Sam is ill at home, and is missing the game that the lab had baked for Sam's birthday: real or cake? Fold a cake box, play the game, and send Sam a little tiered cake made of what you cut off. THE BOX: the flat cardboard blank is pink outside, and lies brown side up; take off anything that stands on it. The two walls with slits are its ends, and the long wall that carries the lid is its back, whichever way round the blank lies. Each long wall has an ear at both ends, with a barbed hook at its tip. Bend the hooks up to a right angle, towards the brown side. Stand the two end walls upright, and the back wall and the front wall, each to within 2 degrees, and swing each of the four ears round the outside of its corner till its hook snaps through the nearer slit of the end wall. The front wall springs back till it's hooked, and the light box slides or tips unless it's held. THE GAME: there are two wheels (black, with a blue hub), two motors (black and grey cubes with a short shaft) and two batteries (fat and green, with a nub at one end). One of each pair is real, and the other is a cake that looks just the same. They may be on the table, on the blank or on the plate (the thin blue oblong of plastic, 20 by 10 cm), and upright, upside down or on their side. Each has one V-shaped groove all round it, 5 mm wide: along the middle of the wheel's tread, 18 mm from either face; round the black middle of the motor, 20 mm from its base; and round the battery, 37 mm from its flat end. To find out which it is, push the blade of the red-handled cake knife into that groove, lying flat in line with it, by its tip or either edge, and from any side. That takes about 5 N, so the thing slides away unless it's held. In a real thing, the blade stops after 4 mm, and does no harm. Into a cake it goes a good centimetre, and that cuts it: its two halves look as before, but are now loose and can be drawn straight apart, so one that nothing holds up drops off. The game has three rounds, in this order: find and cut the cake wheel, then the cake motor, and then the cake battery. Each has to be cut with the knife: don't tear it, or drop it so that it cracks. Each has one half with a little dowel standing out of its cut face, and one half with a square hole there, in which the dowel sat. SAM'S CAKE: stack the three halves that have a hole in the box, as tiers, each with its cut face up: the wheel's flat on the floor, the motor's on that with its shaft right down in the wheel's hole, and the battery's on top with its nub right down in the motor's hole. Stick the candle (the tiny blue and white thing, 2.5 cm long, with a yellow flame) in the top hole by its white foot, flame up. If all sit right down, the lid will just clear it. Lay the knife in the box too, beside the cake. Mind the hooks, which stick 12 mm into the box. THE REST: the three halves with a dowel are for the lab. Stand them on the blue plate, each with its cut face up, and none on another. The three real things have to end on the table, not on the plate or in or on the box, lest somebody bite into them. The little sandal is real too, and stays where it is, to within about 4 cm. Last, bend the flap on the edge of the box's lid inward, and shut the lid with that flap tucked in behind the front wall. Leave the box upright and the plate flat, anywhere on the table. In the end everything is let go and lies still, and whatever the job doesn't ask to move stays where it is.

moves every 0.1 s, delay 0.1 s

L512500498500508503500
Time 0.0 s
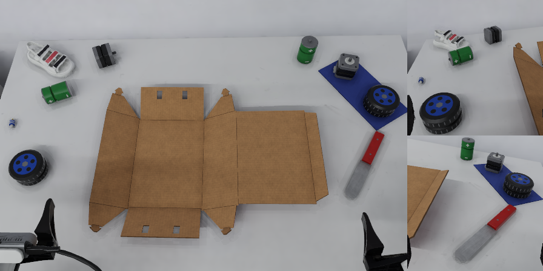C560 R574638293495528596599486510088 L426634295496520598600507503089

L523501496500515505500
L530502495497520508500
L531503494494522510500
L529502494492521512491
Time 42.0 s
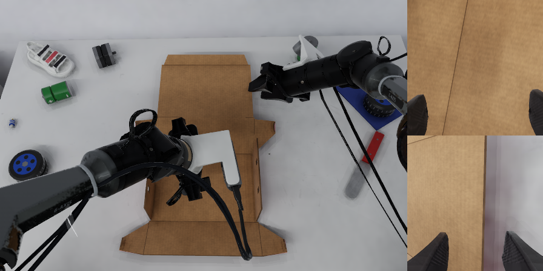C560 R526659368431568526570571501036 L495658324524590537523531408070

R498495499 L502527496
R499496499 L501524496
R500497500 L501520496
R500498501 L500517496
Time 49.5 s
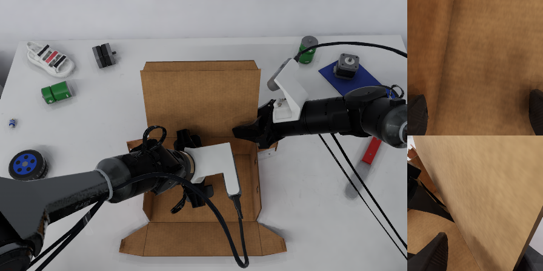C560 R515647337420556521546535581037 L497668325528588539523533408070

R532497513 L495514492496500503500
R538496511503502498500 L495514492496500503500
R539497509503501498500 L496514492496500503500
R539500510501502495489 L496514492496500503500
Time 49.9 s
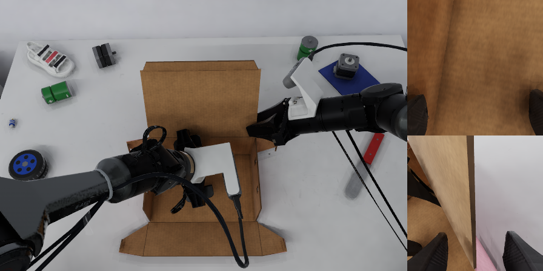C560 R523648339420556520546537581037 L497668325528588539523533408070

R540503512499503493489 L496514492496500503500
R535510514498505491478 L495514492496500503500
R530515514497505492482 L495514492497500503500
R524517512498505493492 L496514492496500503500
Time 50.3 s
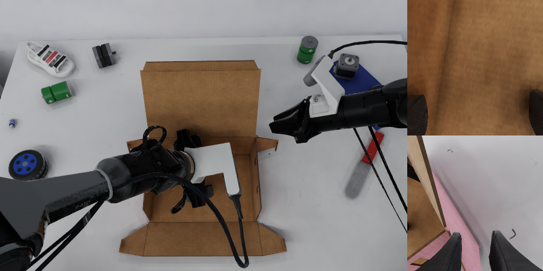C560 R533650340423561519549537579014 L497668325528588539523533408070

R521515513499505493500 L496514492496500503500
R519510513500505494500 L496515492496500503500
R516509513501505494492 L495514492496500503500
R514508513502505495492 L496514492496500503500
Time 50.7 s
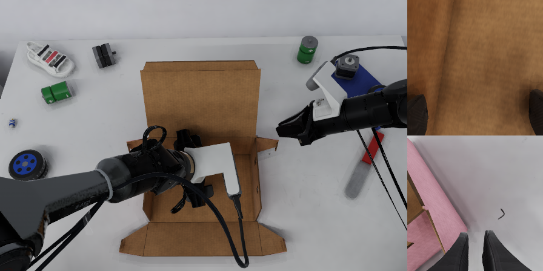C560 R536654340426566517552539576004 L497668325528588539523533408070

R513509513502505495500 L496514492496500503500
R512509512502504495500 L496514492496500503500
R512509511501504495500 L495514492496500503500
R511509511501504495500 L495514492497500503500
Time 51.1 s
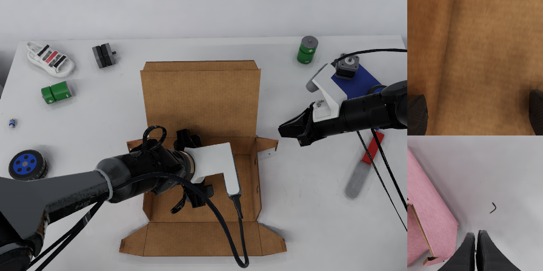C560 R537657341428567517554539575000 L497668325528588539523533408070

R510506511502504495500 L496514492496500503500
R509503511503503496500 L496514492496500503500
R509501510503502496500 L496514492496500503500
R509500509503502497500 L496514492497500503500
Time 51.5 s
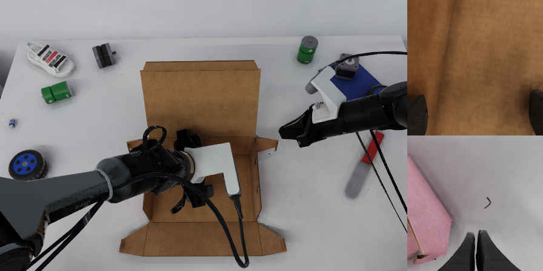C560 R538659341429569517555539574000 L497668325528588539523533409070

R509500510503502497500 L496514492497500503500
R508500510503502497500 L496514492496500503500
R508500509503502497500 L496514492496500503500
R506500506502502498500 L496514492496500503500
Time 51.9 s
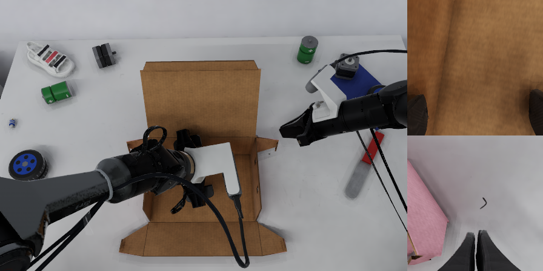C560 R538659342430570518556537574000 L497668325527588539524533409070

R505500504 L496514492496500503500
R503499502 L496514492496500503500
L495514492496500503500
L496514492497500503500
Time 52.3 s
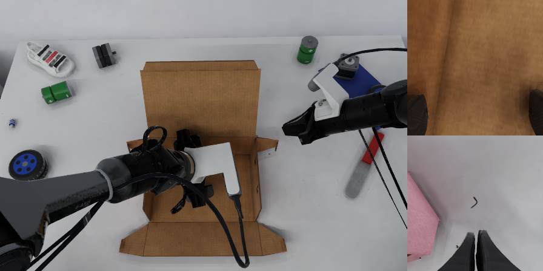C560 R540659343432570519558536574000 L497668325527588539524533409070

L496514492496500503500
L496514492496500503500
R490500501 L496514492496500503500
R481500501 L496514492496500503500
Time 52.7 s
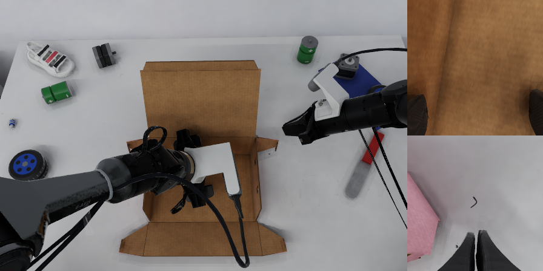C560 R540659343432570520558535574000 L497668325527588539524533409070

R473500501 L496514492497501503500
R469499501 L496514492497501503500
R480499495 L495514492496500503500
R492500488 L496514492496500503500
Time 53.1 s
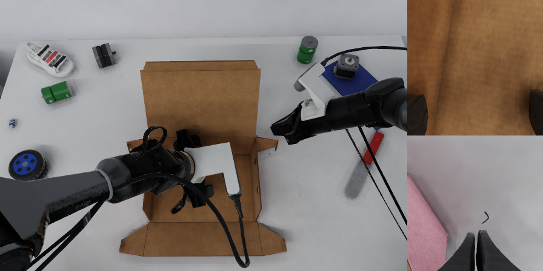C560 R533660343432571519557534574000 L497668325527588539524533409070

R501501482 L496514492496501503500
R504499479 L496514492496500503500
R504497478 L496514492496500503500
R503497478 L495514492496500503500
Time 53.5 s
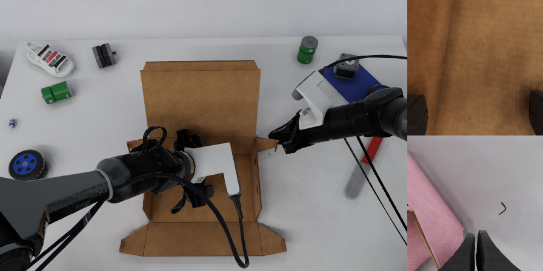C560 R533660338432571519558535573000 L497667325528588539523533409070

R496498478 L495514492496500503500
R491499478 L495514492496500503500
R485500480 L495514492496500503500
R481500480 L495514492496500503500
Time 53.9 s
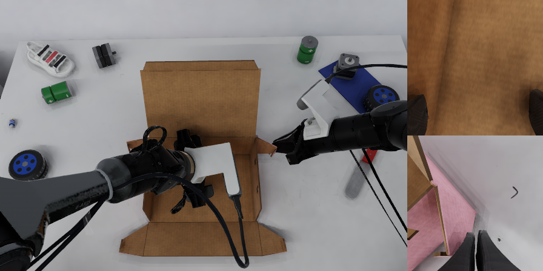C560 R533659333433571521560534573000 L497667325528588539523533409070

R477500483 L495515492496500503500
R475500486 L495514492496500503500
R476498486498497503500 L495514492496500503500
R478496485497496505500 L495514492496500503500
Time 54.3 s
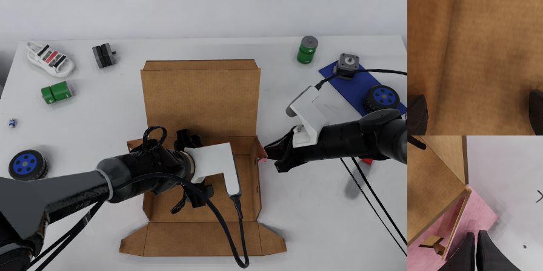C560 R528659330433571522560533573000 L497667325528588539523533409070

R480494484496496506500 L495514492496500503500
R480493483496495507500 L495514492496500503500
R479492482496494507500 L495515492496500503500
R479492482496494507500 L495514492496499503500
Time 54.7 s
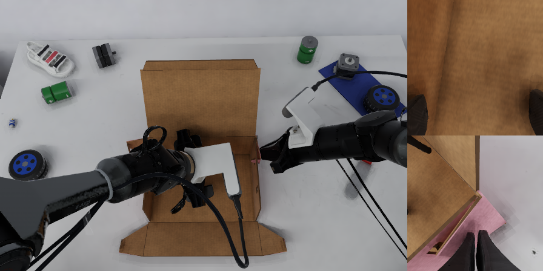C560 R527659329433571522560534572000 L497667325528588539523533409070

R478491481496493507500 L495514492496499503500
R475490479496492508500 L495515492496499503500
R474489478496491509500 L496515492496499503500
R473488477496491509500 L496514492496500503500
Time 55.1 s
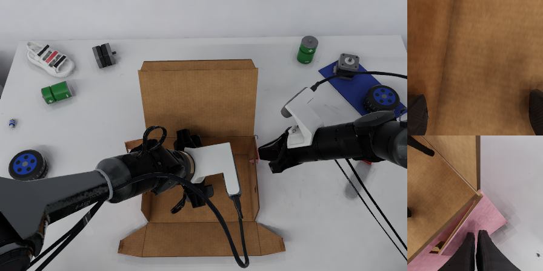C560 R526659329432570522560536572000 L497668325528588539524533409070

R476490478496491508500 L496514492496500503500
R477490479496491507500 L496514492496500503500
R478491479496491507500 L496514492496500503500
R478491479496491507500 L496514492496500503500
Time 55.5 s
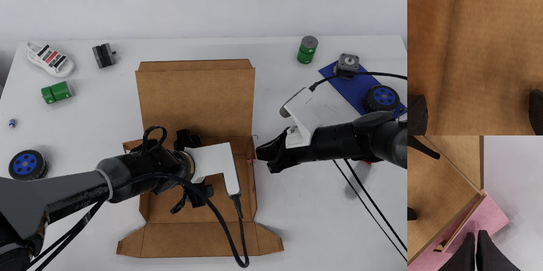C560 R525658329431569521559537572000 L497667325528588539524533409070

R479491479497491507500 L495514492496500503500
R479491480497491507500 L496514492496500503500
R479491480497491507500 L496514492496500503500
R478491479497491507500 L496514492496500503500
R476490478496491507500 L496514492496500503500
R474489477496490508500 L495514492496500503500
R472488476495490509500 L496514492496500503500
R471488474495489509500 L496514492496500503500
R474489477496490508500 L496514492496500503500
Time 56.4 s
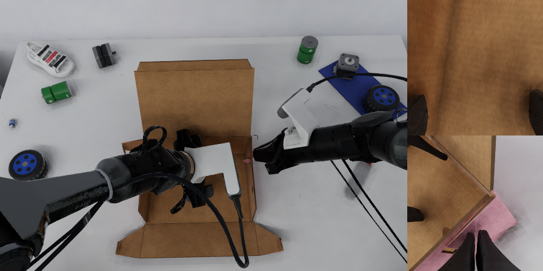C560 R523658327429568519557539572000 L497667325528588539523533409070

R480491482497492507500 L496515492496500503500
R481491483497492507500 L496514492496500503500
R481491482497492507500 L496514492496500503500
R481491482497492507500 L496514492496500503500
R481491483497492507500 L496514492496500503500
R481491482497492507500 L496514492496500503500
R481491482497492507500 L496514492496500503500
R491494486498494504500 L496513493496500503500
R502497490499495502500 L496512495497499502500
R511500494500497500500 L496513495497499502500
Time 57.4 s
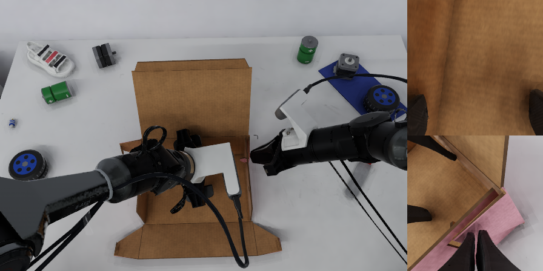C560 R522657326428567518556540573000 L497667325528588539523533409070

R519503497501498498500 L496513495496499502500
R526507501502500495500 L495499494496499502500
R529509502502501494500 L495485494497499503500
R518499489506498491500 L495473494497499503500
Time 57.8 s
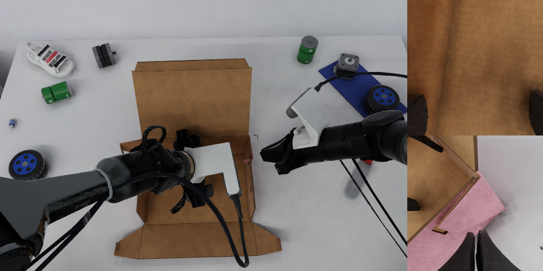C560 R528658328430569520557537573000 L496667325527589538523532408070

R506488477510494487500 L497460496
R497483466513491484514 L496457496498498497500
R492483462513490483506 L492460493496496494500
R492489465512492484505 L484463492494494491492
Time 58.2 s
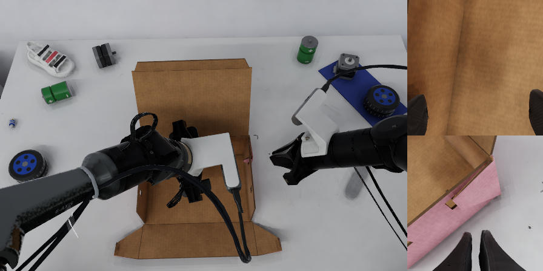C560 R531652322439575526557519580006 L495657324526590536524530408070

R494493470511494485500 L478462494493493490492
R496496475510496486500 L476464494492493489500
R497498478510497487505 L472468495492494489488
R496499479511497487505 L470472497492494489488
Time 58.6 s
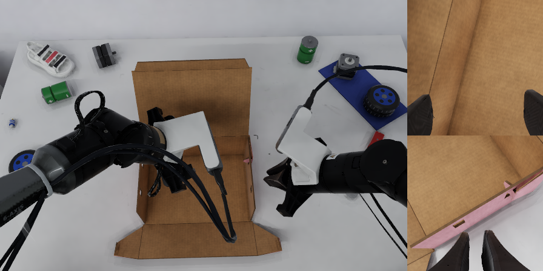C560 R527647310447580528549502587009 L487645323532589533534522409060

R496499482512497487500 L470475498492494489494
R494499483513497488505 L468481499491494489487
R492498484514496488505 L466485501491494488488
R491497487515496489500 L467487503491494488494
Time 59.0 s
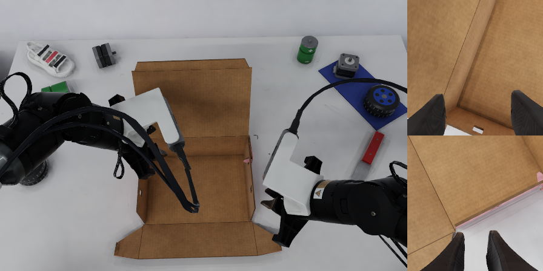C560 R526646300457584532543488590015 L475638324538587531544512411042

R488497487516495490506 L468492505491495487487
R485498486516494491506 L469495507491495486487
R483499484515493491500 L472498509492495486494
R481501482515491491505 L475506511491495485488
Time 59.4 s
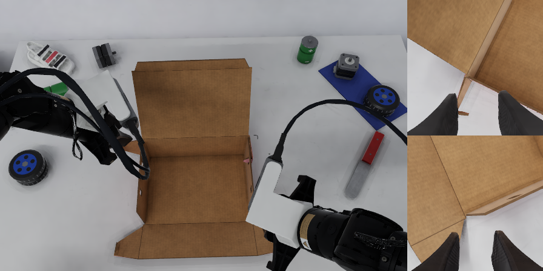C560 R524646292467585541537472588021 L460636328544585529552502415027

R480503481515490490505 L477513512490495484488
R480505481514490490500 L481515512490496484494
R481510482514490488506 L488520513490496483491
R480513483515489488506 L495524514491496482491
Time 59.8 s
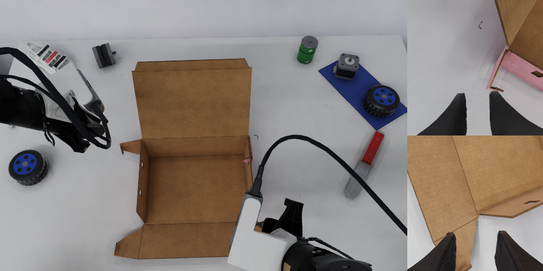C560 R520646284474583549528458586027 L448641334549582528559492420012

R479513486515489488500 L499525514492496482500
R483508493512491492500 L505513508494498485500
R484510498513491491500 L510510507496497486496
R485514500513491491500 L514508506496497487500
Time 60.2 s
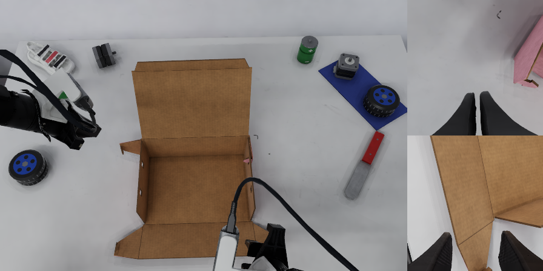C560 R517650279479581555518448584031 L444651338556579525562480424001

R484515501513490490500 L515510506496497486500
R485513501512490491500 L515509503495498487500
R487509503511491493500 L515504501496499488500
R489507505511492494500 L515501499497499488500
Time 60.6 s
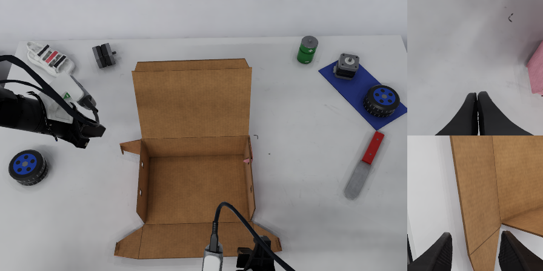C560 R514655277482579559510442581031 L445657341559577525564475427000

R491507507510492494500 L516499499497499489500
R492506508510492494500 L516499498497499489500
R492506508510492494500 L517499497496499489500
R492507507510492494500 L517499497496500488500
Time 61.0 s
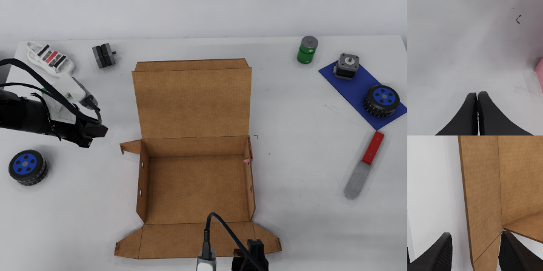C560 R513657277484577562507438579031 L445660343560576526565473429000

R493506507510492494500 L517498496496500488500
R494503507508493495500 L516495495497500489500
R495501506507494496500 L516492495498501490500
R495500506507494496500 L515491494498501491500
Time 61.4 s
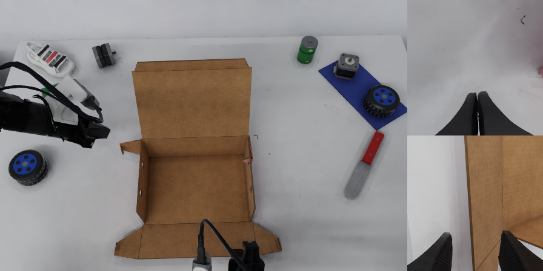C560 R513659277485576563504436577031 L446662343561575526566471431000

R495500506507494496500 L515491494498501491500
R495499506507494496500 L515491493498501490500
R495498505506495498500 L516491493497502490500
R496498504505496499500 L514491493498502491500
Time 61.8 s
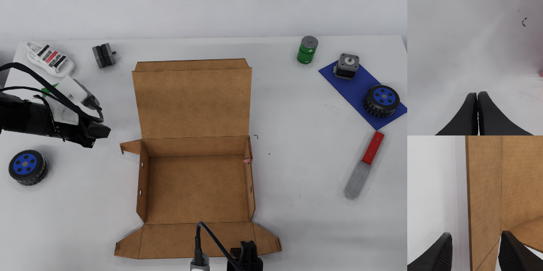C560 R512660278485574565500434575031 L446662343562574527566470431000

R498498503503498499500 L511493493498502493500
L508495495498502496500
L504497497
L502498498
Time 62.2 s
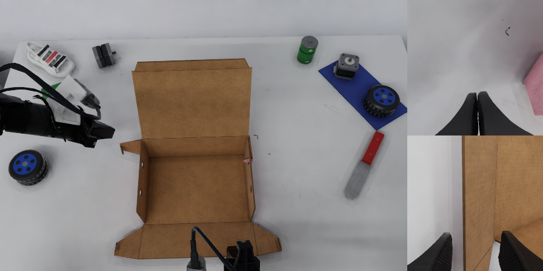C560 R511659279483572567498432573031 L449660342566571525563465431000

hold
hold
hold
R500507504
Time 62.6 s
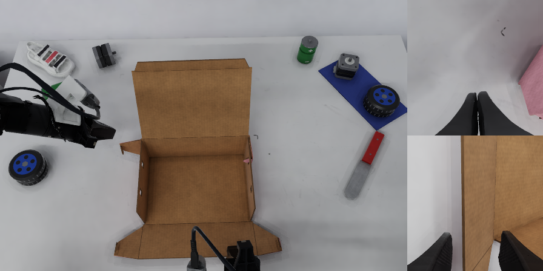C560 R511659279484572567498432573031 L449660342567570524563464431000

R499513509
R498516513
R498516512
R498514510
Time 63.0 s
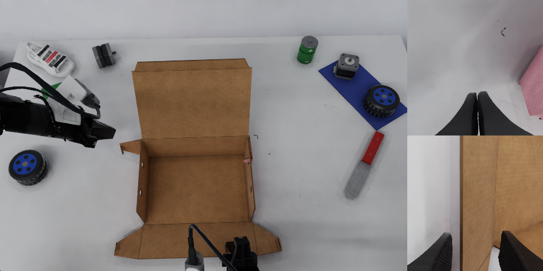C560 R510662282484571568496431572031 L449660342567570524563464431000

R500510506
R500508505
R501508505
R501508506
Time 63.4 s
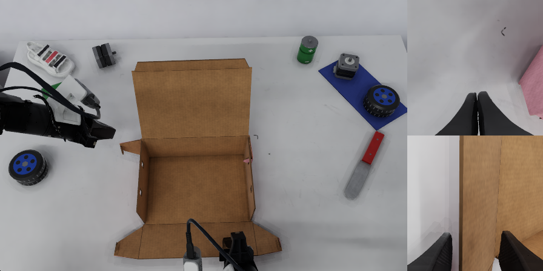C560 R510665284484572568496431572031 L449660342567571524563464431000

R501508506
R501509506
R502507504
R502505502
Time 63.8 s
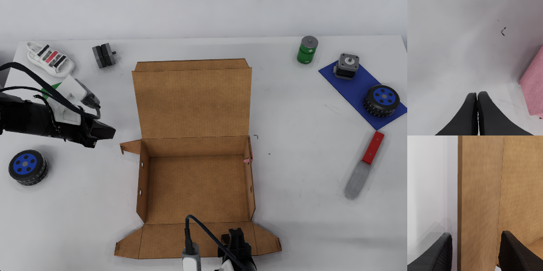C560 R509667286483572568496431572031 L449660342567571524563464431000

R503503501
R504502501
R504502501
R504502500
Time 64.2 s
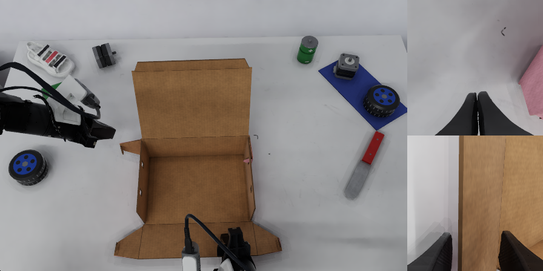C560 R509668286483572568496431572031 L449660342567571524563464431000

R502501500
hold
hold
hold
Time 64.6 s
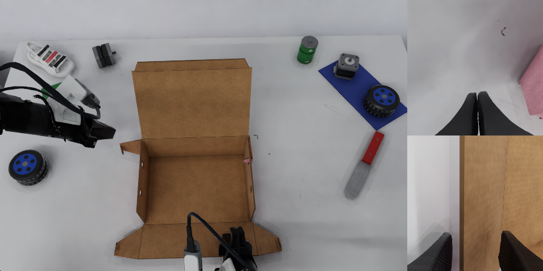C560 R509668287484572567496432573031 L449660342567571524563464431000

hold
R501499500500500500469
R501499500500499500469
R500499500500499500484
R500506496498499500493
